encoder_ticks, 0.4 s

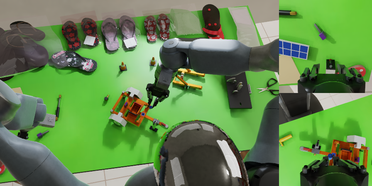R joints -138 -59 92 94 22 13 -60, 410 -28 136, -19 27 -94, 46 87 16, 12. L joints -70 -60 159 -103 -40 21 22, 407 520 87, 10 45 -89, -98 18 -2, 47. Camera -38 104 1206, 43 -8 -90, -18 -98 0
475,1380,3098,3113,2297,2197,1370,12,1254,1360,3856,875,1589,2288,2298,47

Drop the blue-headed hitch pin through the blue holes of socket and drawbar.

445,1330,3111,3016,2399,2189,1310,0,1299,1417,3847,912,1683,2300,2300,47
